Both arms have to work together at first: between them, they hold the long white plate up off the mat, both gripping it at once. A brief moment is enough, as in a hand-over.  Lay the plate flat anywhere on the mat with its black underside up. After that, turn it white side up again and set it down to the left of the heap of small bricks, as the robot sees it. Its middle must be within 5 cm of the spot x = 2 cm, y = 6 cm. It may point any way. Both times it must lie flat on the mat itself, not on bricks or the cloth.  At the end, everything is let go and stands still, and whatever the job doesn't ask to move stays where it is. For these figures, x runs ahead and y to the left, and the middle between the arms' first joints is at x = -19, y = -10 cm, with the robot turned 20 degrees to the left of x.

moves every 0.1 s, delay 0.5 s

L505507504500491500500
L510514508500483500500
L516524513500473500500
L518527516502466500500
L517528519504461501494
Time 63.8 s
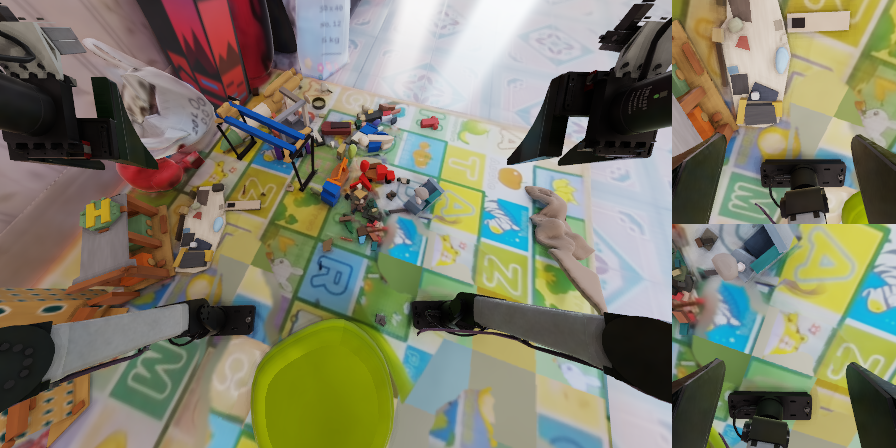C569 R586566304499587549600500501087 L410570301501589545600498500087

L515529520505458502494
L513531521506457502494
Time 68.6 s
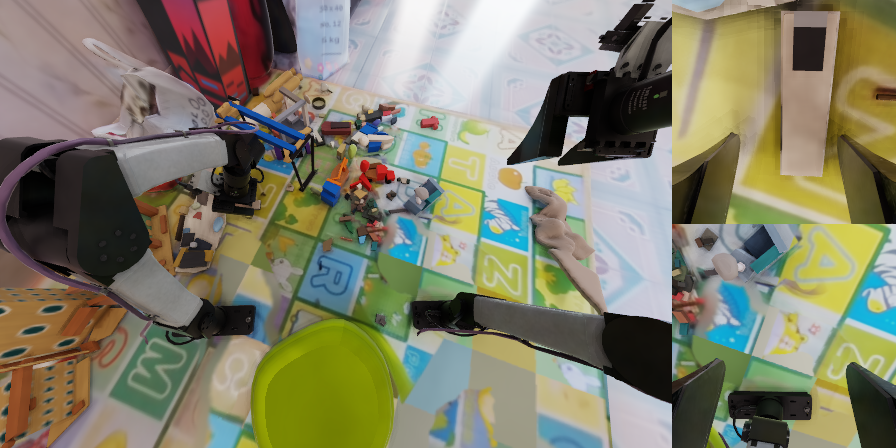C569 R586566304499587549600500501087 L430642314456590495495503600068

L501502503501501499460
L501501501500501499460
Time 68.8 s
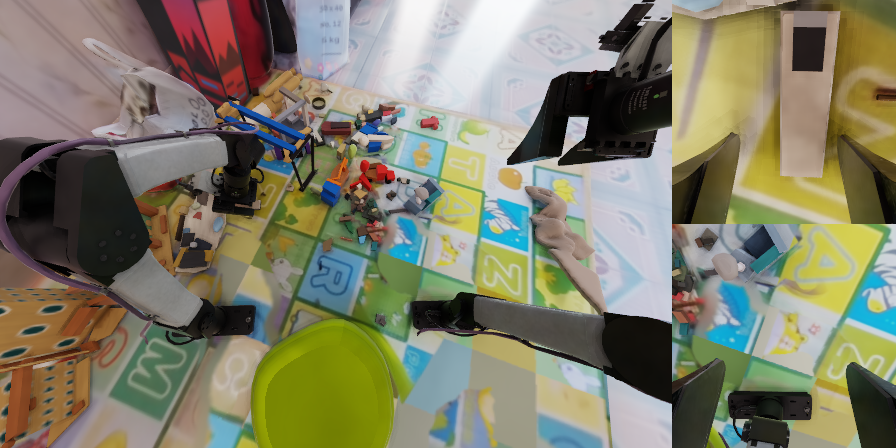C569 R586566304499587549600500501087 L430642314456590495495503600068

L500501500500500499470
L501501500500500500470
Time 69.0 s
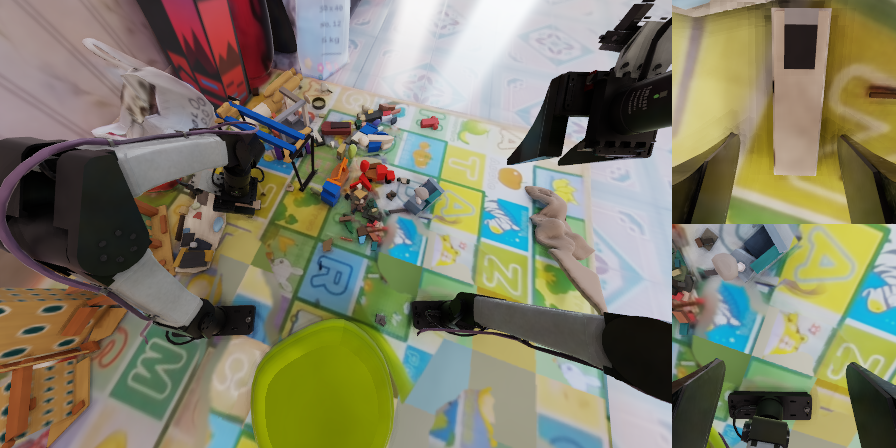C569 R586566304499587549600500501087 L430643316456590497495501600068

L501501500500500500471
hold
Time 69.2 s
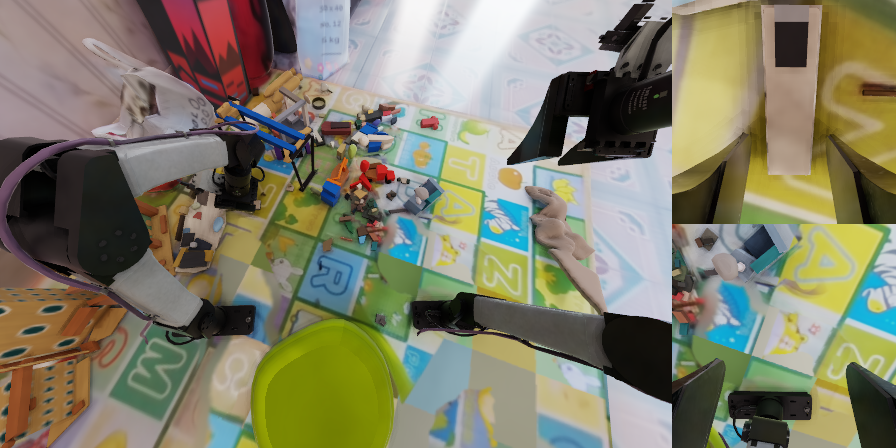C569 R586566304499587549600500501087 L430643317457590498496500600041

L501493500503502497490
L501486500505505495490
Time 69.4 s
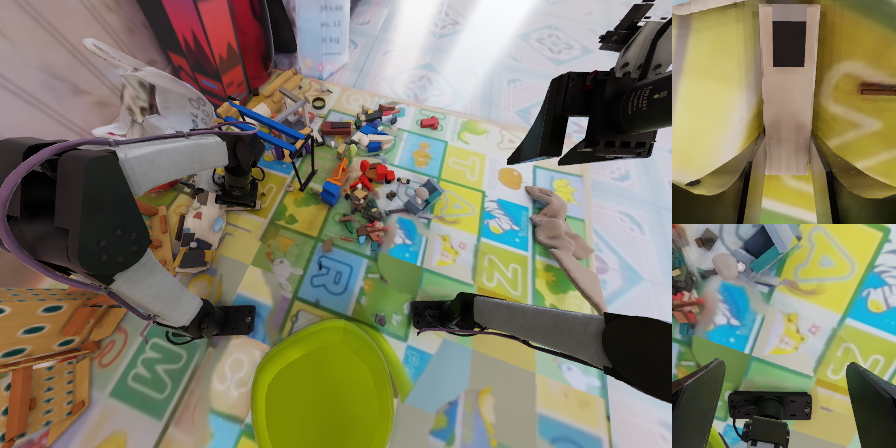C569 R586566304499587549600500501087 L430643317457590499496499600030

R485503500500500506500 L503475500510510490490
R470505501500500511500 L505464501514513486490
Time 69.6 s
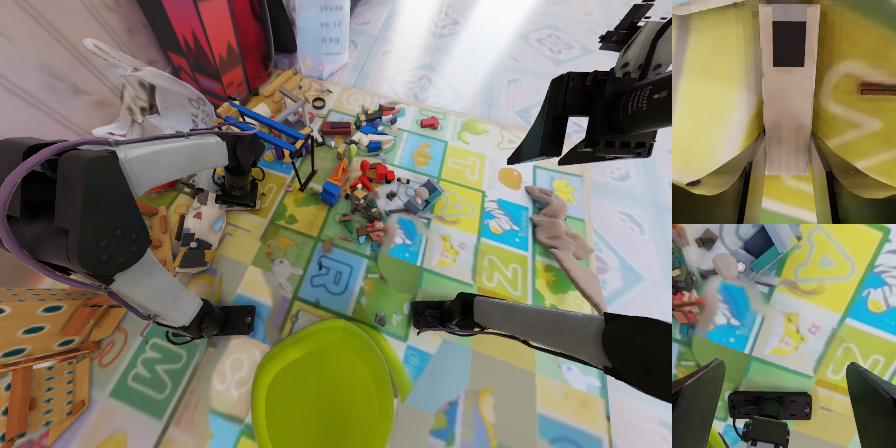C569 R586566304499587549600500501087 L430643317457590499496499600030

R449508501500500520500 L507454505520517481490
R432506501502501526500 L509448511525520478490
R423504501503502531500 L513449511527523477490
R419501502504503533500 L516450512527524477490
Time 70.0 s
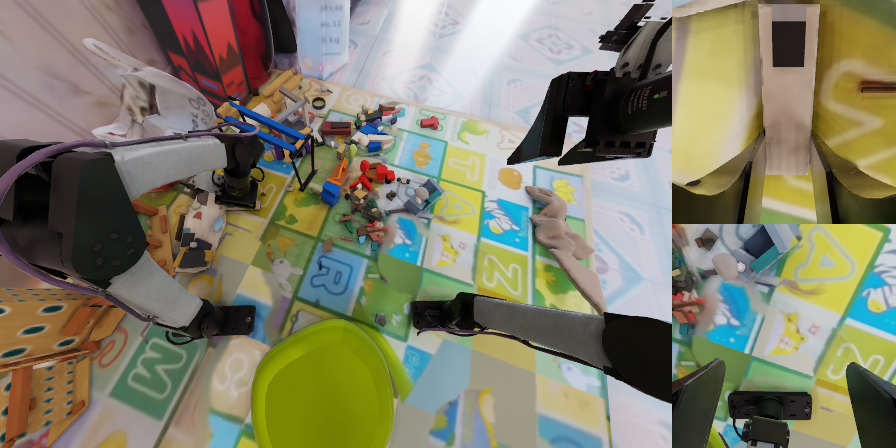C569 R586566304499587548600501501087 L430643316458591501499498600030

R418499505504504534500 L520450512528525477490
R417498508503504535500 L523449512529526476490
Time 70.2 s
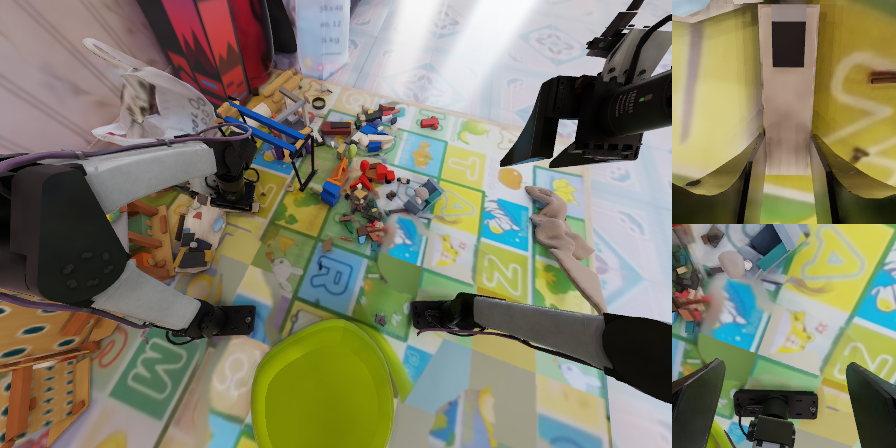C569 R582568304495589546600505501087 L430639314464593507505494600030

R416496511503504535500 L525447510530527476490
R416494512504505536500 L526444510531527475490
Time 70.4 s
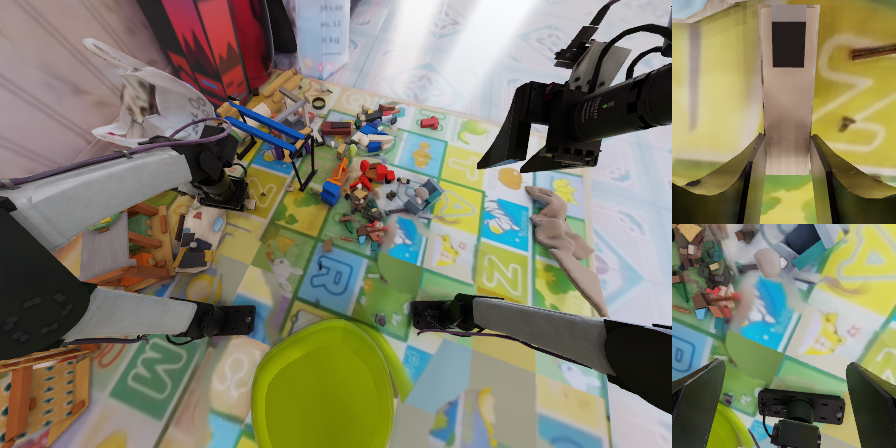C569 R572572304485588545599515502087 L430633313475595520512483598030

R416491513504505537500 L528442509532527475490
R416487514505504537500 L529441507533527475490
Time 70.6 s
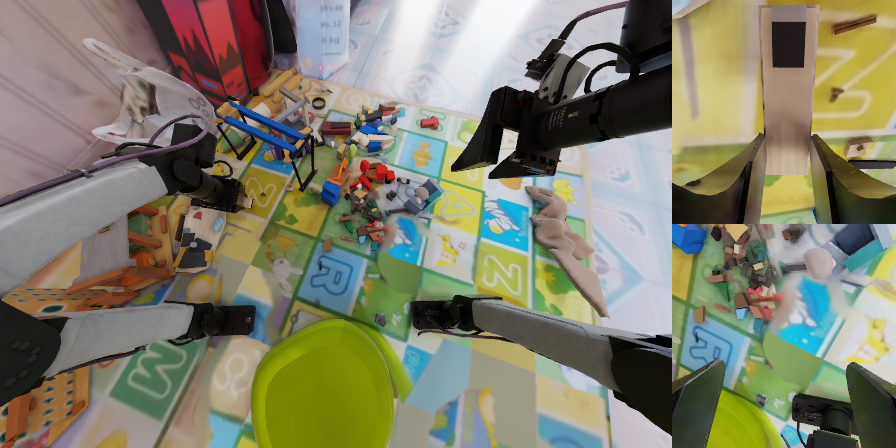C569 R560574304473586544596529502087 L431628313487594531519472594030

R416483517505504538500 L531440505534528475490
R416481518506504539500 L532437503534528475490
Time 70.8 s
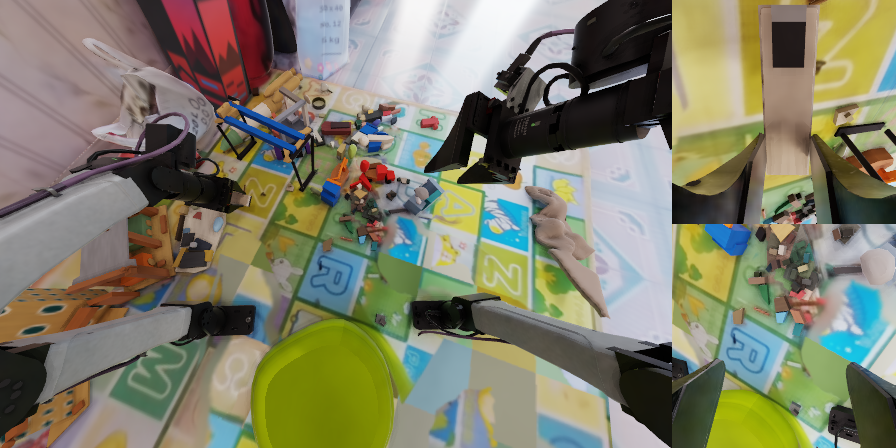C569 R548577304462581544591542501087 L433623313501591541525460588030

R416480519505504539500 L532436501535528475490
R416480522504503539500 L532434499536528475490
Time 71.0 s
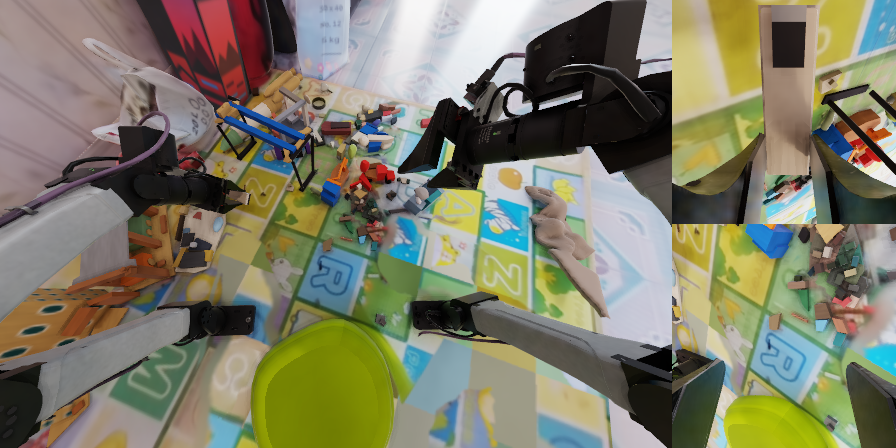C569 R536581304451576543584554499087 L435618313516585550528448581030

R417480525504503539500 L531434497537527475490
R419478526504504539500 L531433496537527476490
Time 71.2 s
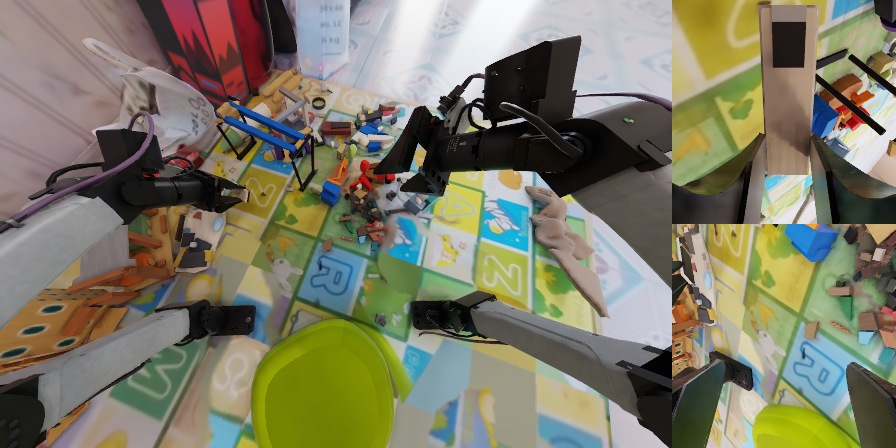C569 R524584305442568544575566498087 L438613313531577556529437572030

R427474526505504538500 L528435495536527476490
R435469526506505538500 L525438495535526476490
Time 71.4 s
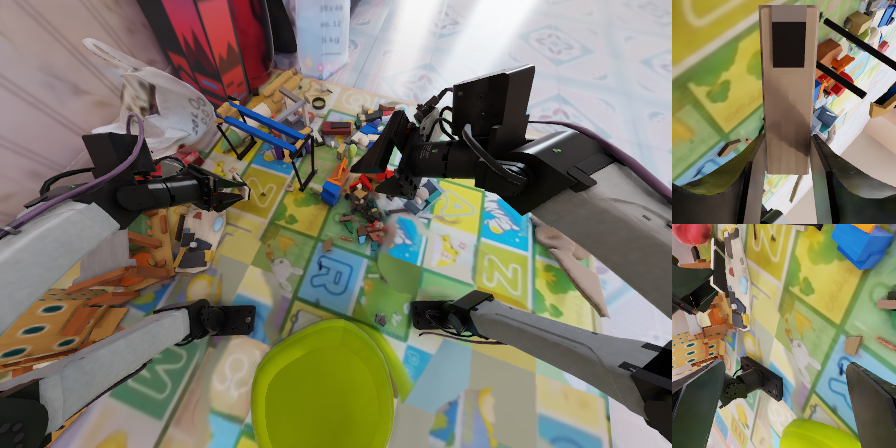C569 R512585306432558545564577497087 L441608313545566559528426561030

R451466525506505534500 L521448494530524479490
R461463522506504531500 L518453492527521482490
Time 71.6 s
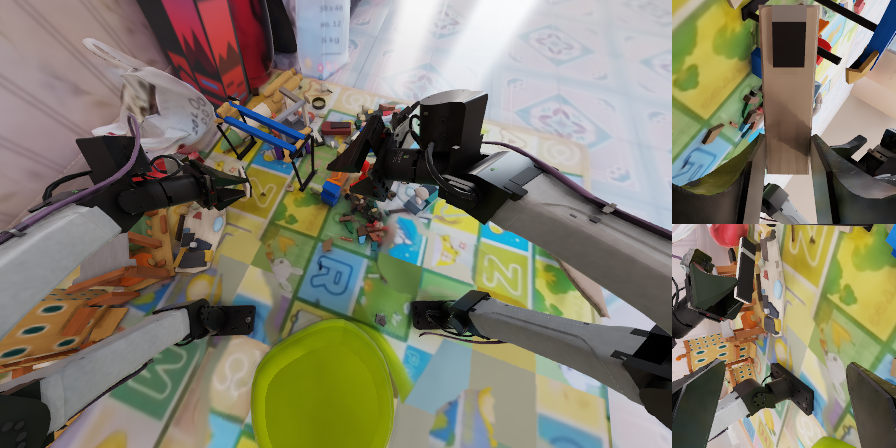C569 R499587308424548545552585496087 L445603312559553561524416549030

R477459516507503524500 L514457490523516489490
R486457511508503519500 L509463489519512494490
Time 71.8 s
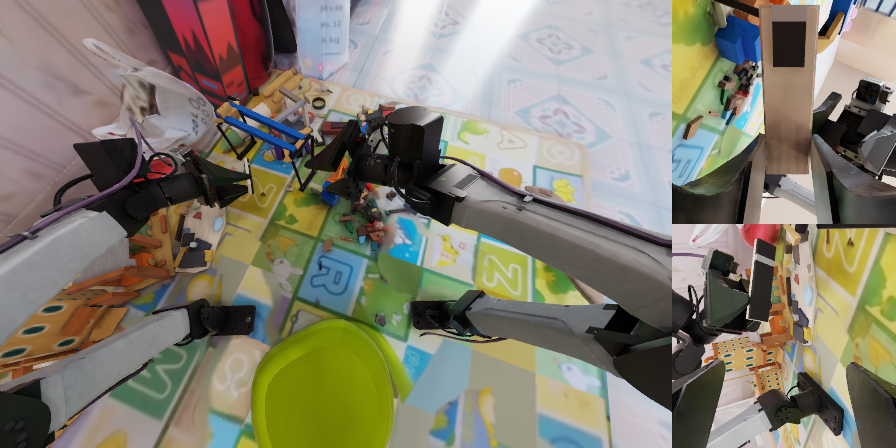C569 R486590311418537544539592495087 L449597312570537560519408535030

R492459507507502514500 L506469489515509498490
R494467505506501511500 L505477490510507499490
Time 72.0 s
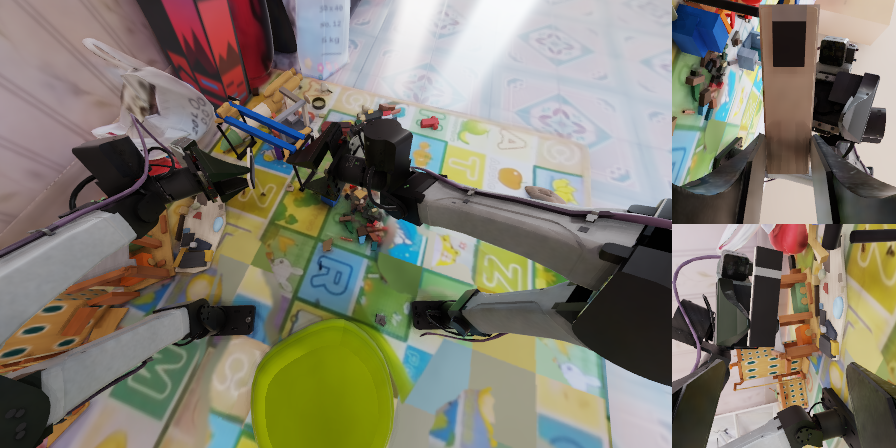C569 R476592314415526545526596494087 L452592313579521557510403522030

R494473504505501508500 L504483492507505500490
R494477503504501507500 L504485493506505500490
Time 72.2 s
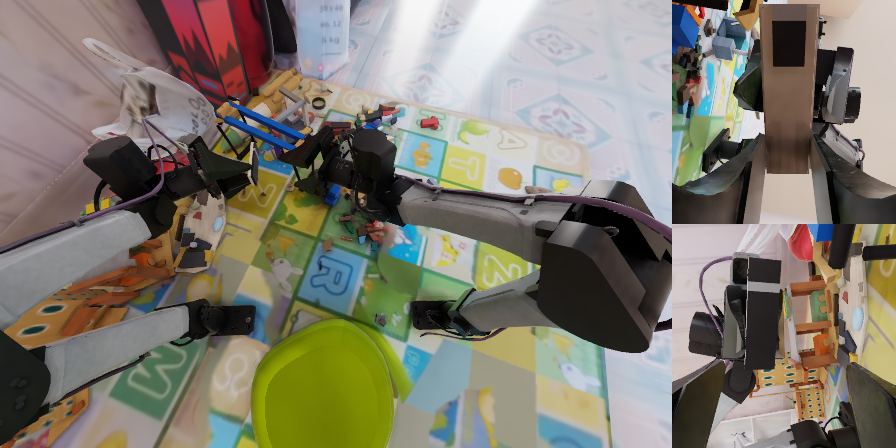C569 R471593317413518546517598493087 L454590314584510553502401514030

R495482503503501505500 L503486494506504500490
R497491502502501503500 L502487496506502500490
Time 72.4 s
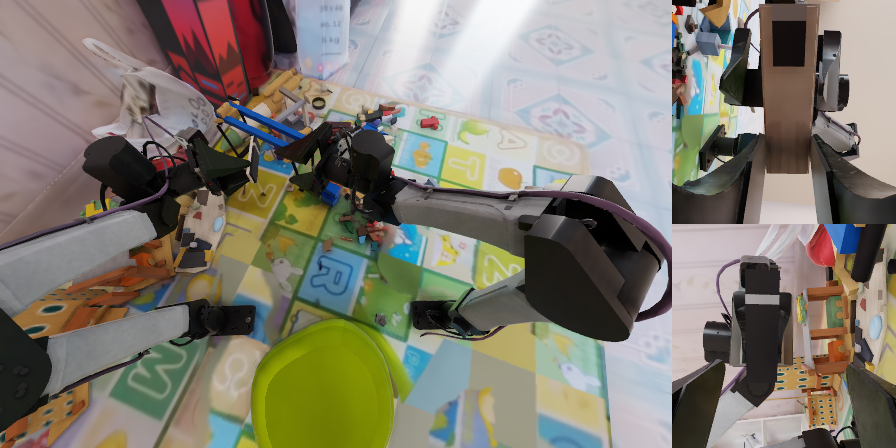C569 R470590318413512548511599494087 L455586313586504550500400507030

R499499502 L501489498505501500490
R500503501 L500492500504500501490
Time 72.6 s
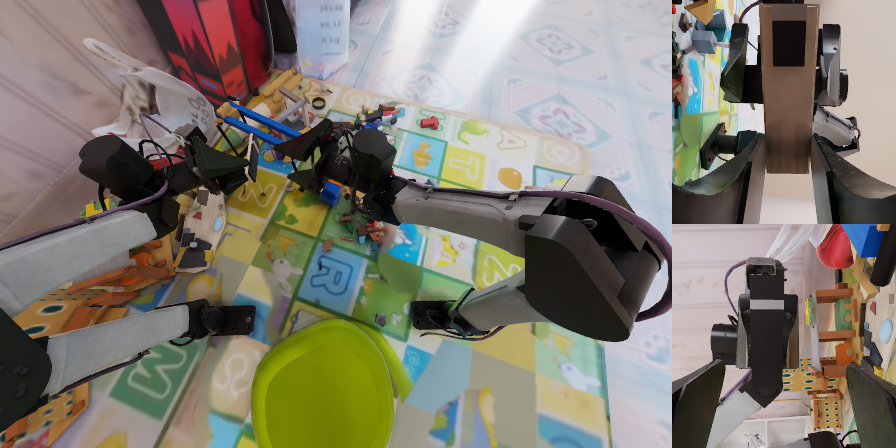C569 R470588318413509548508600496087 L455585312587502549500400505030

R500503500 L500494500
R500502499 L500496501
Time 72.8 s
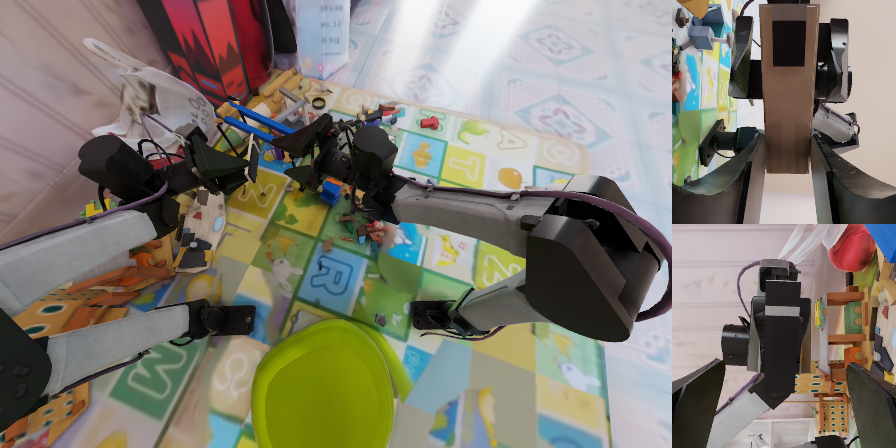C569 R469584319413505549504600498087 L455584311588501547499400504030

hold
R500502499 L499502502
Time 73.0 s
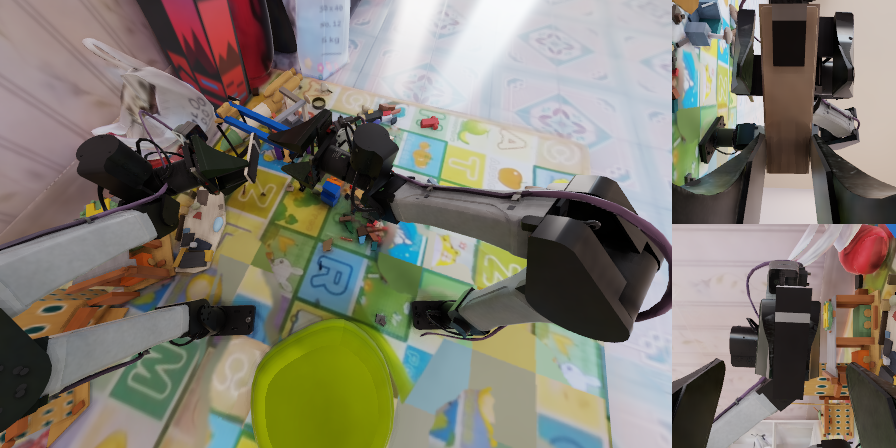C569 R469582319413502549502600500087 L456583311589500546499400503030

L499503502
L499503502
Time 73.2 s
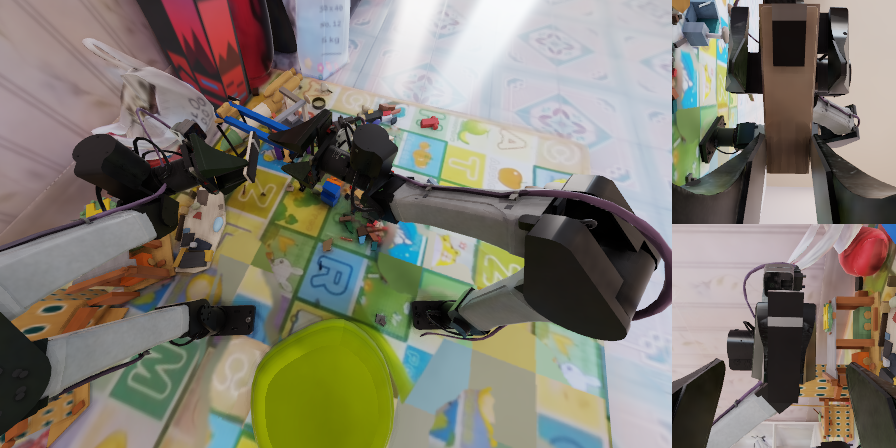C569 R469582319413502549502600500087 L456582310589499545499400501030

L499503502
L499503502
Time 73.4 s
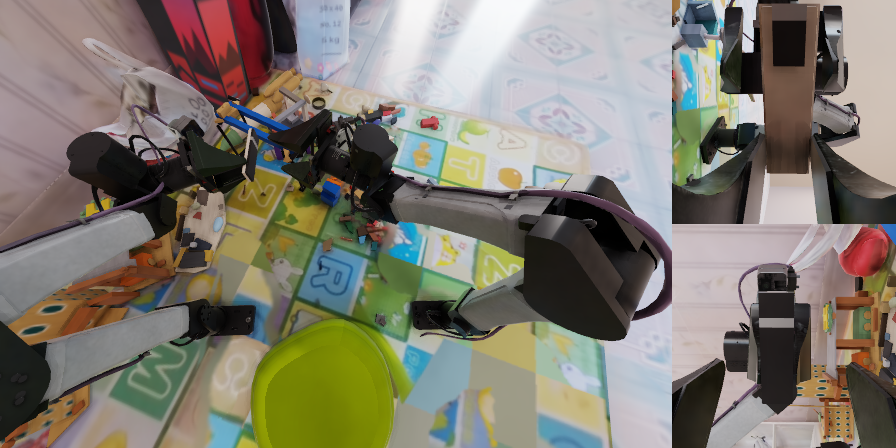C569 R469582319413502549502600500087 L456580310589499545499400499030

L499502501
L499502501
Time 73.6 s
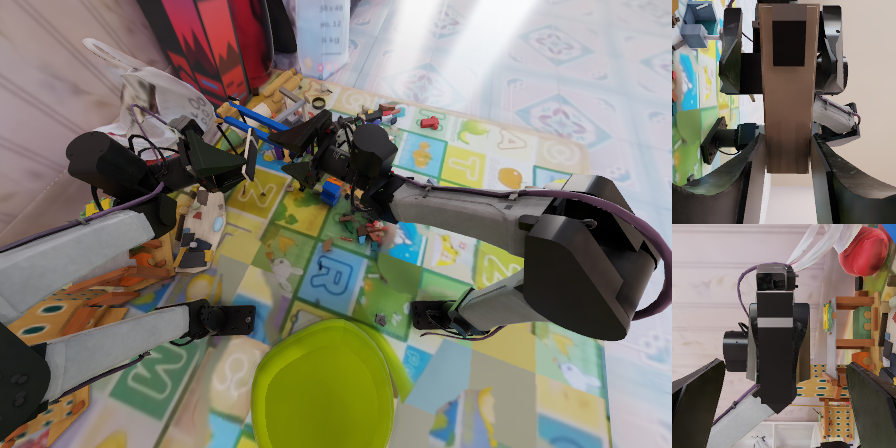C569 R468582319413502549502600500087 L456580310589499545500400498030

L500501501
hold
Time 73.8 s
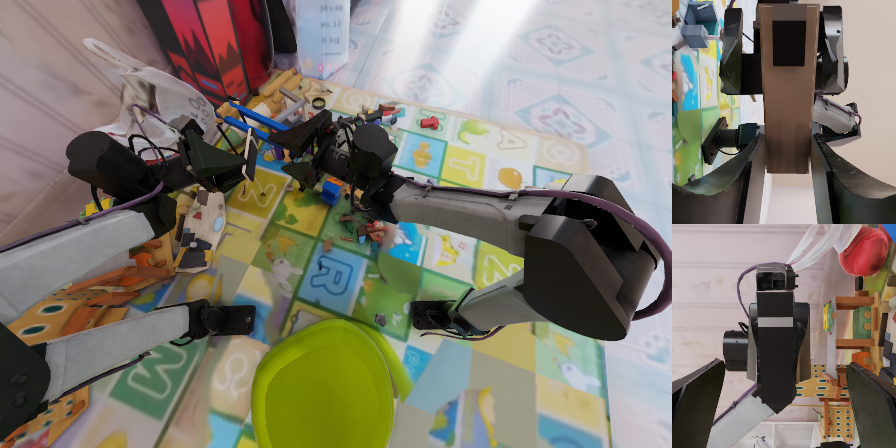C569 R468582319413502549502600500087 L456581310589499545500400498030

hold
R489499501
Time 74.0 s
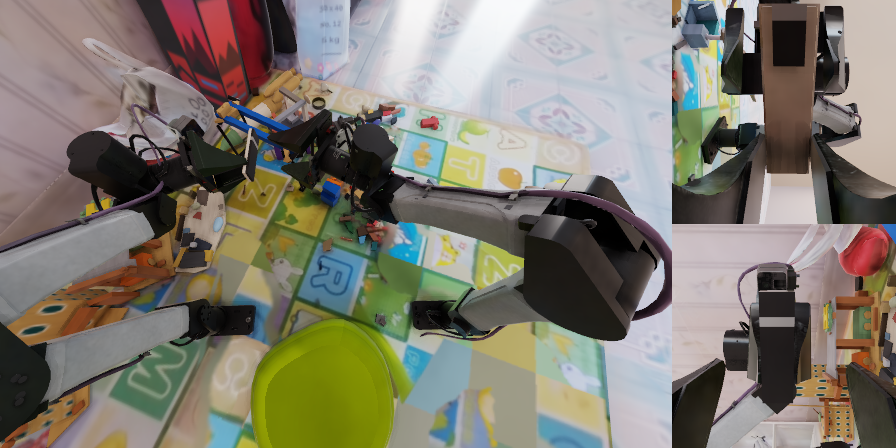C569 R468582319413502549502600500087 L456581310589499545500400499030

R478497502
R471495503
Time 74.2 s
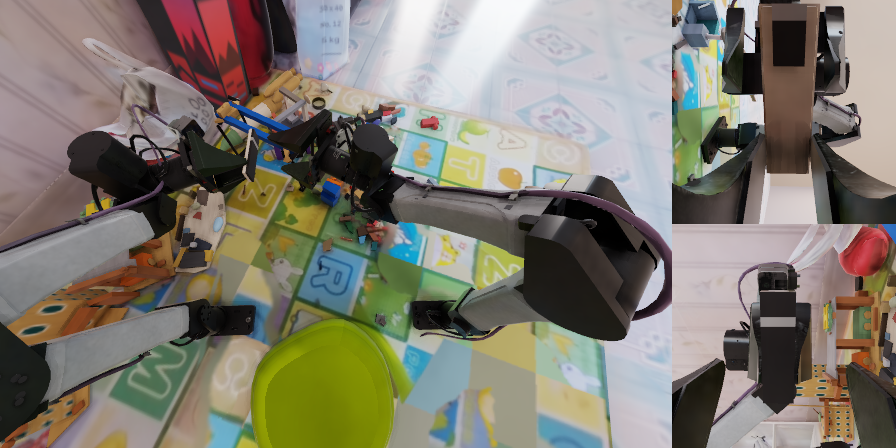C569 R468582319413502549502600500087 L456581310589500545500400499030

R470497505498500499500
R478501506
R484504507497501498500
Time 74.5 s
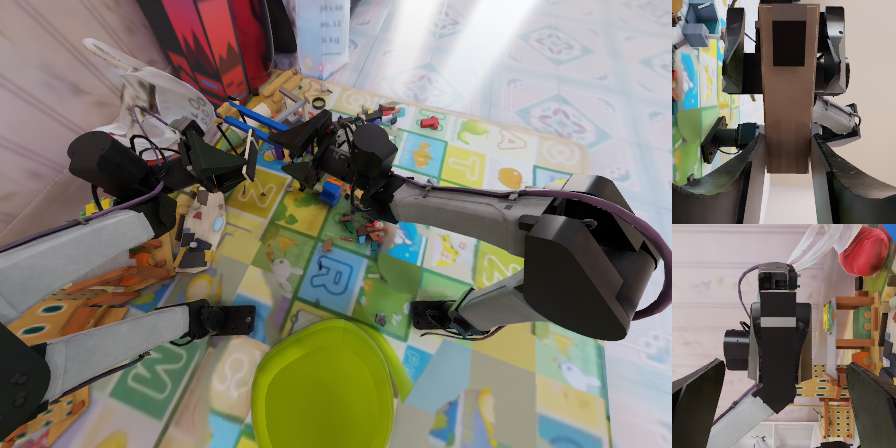C569 R468582319413502549502600500087 L456581310589500545500400499030

R490506505497501498500
R492505504
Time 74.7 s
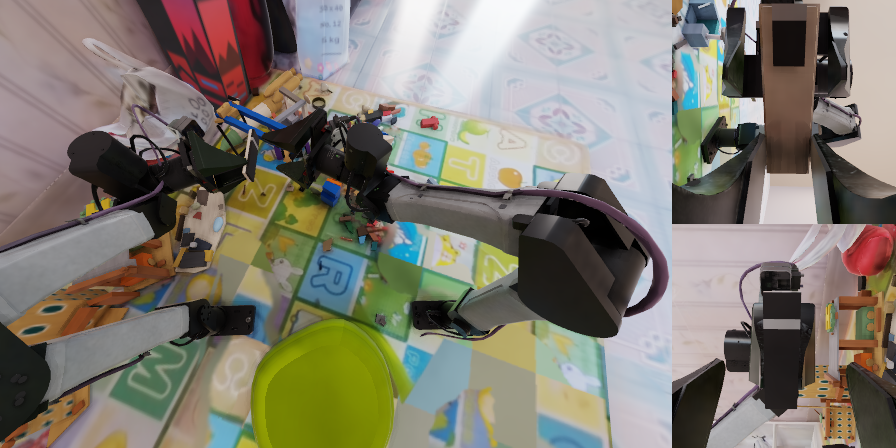C569 R464581319413501549501600500087 L456581310589500545500400499030

R495504503
R497503503
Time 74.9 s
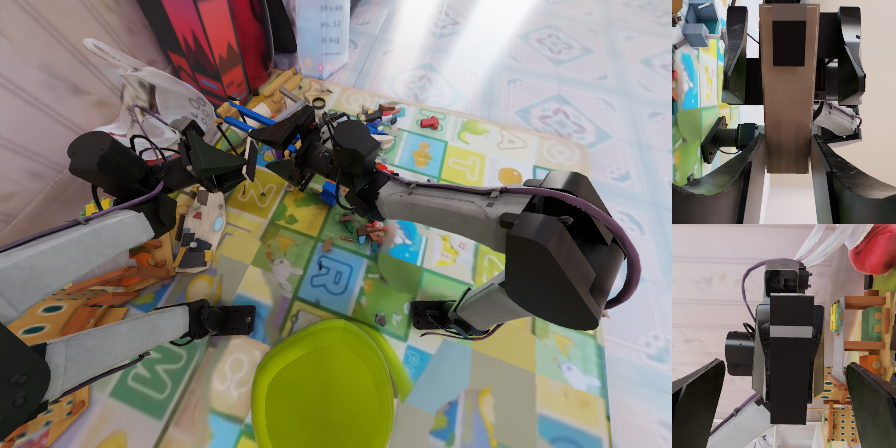C569 R459580319412500548501600501087 L456581310589500545500400499030

R498502503
R498502503
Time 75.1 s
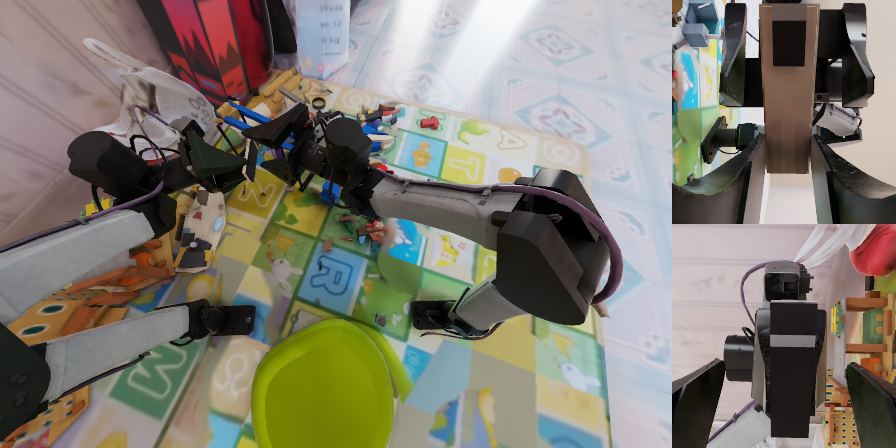C569 R457580319412501548501600501087 L456581310589500545500400499030

R498502503499501500460
R499502503499501500460
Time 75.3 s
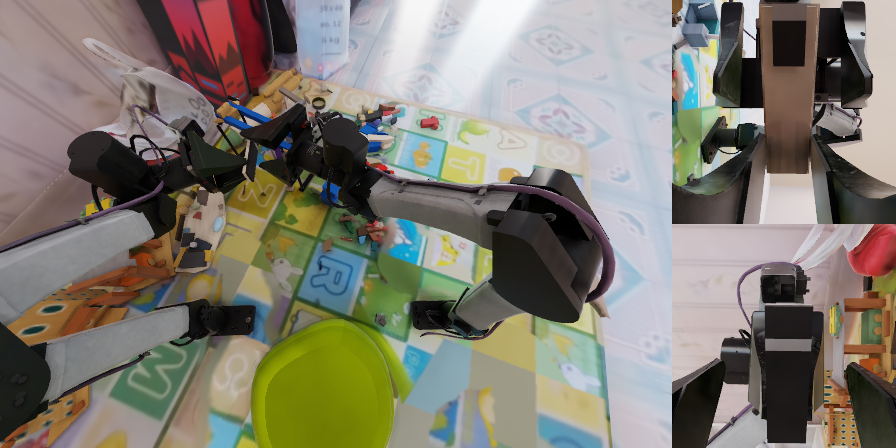C569 R456580319412502548502600500087 L456581310589500545500400499030

R499502502499500500460
R499501500499500500460
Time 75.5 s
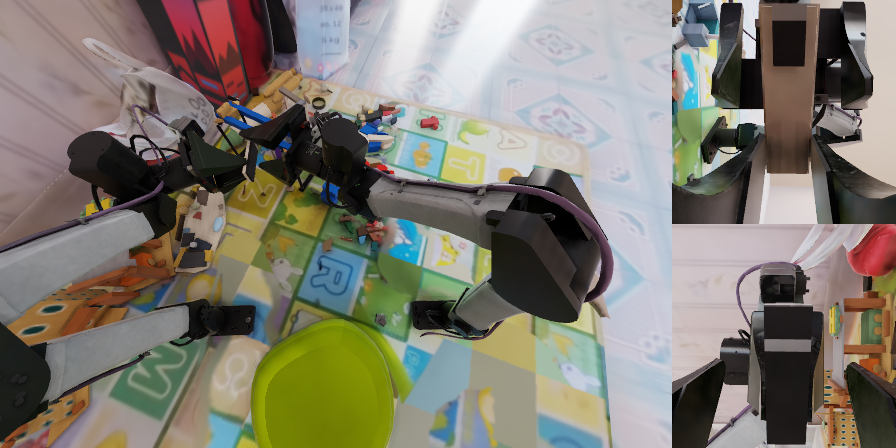C569 R456580319412502548502600500087 L456581310589500545500400499030

R500499500500500500460
R500499500500500500470
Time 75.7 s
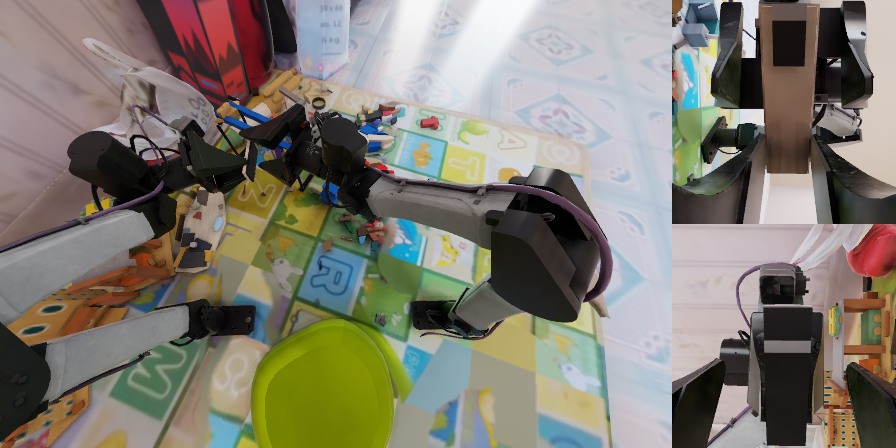C569 R456580320413502548502600500079 L456581310589500545500400499030

R500500500500500500470
R500500500500500500470
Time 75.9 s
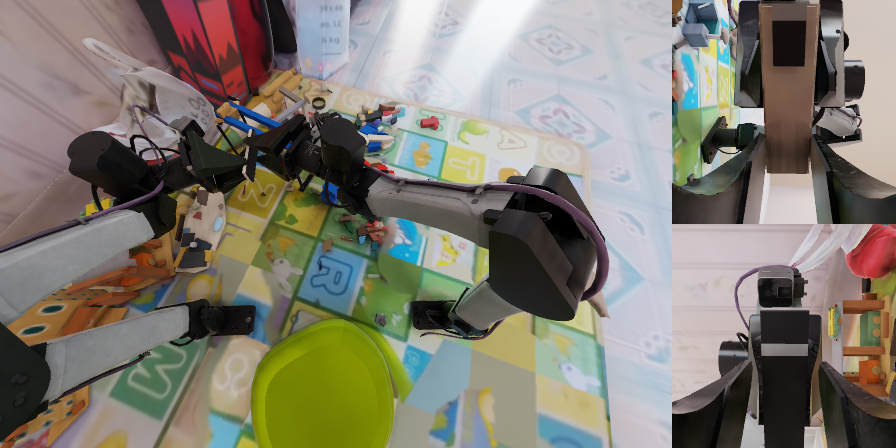C569 R456581320413502549502600499044 L456581310589500545500400499030

hold
hold
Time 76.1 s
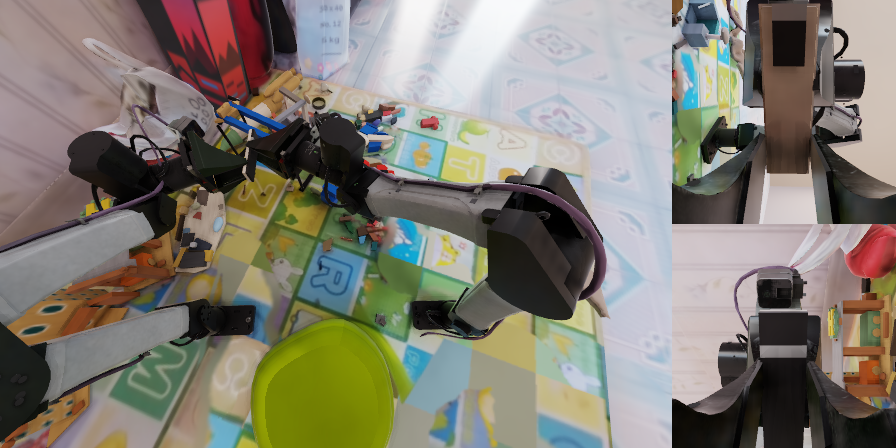C569 R456581320413503549502600499030 L456581310589500545500400499030

hold
hold
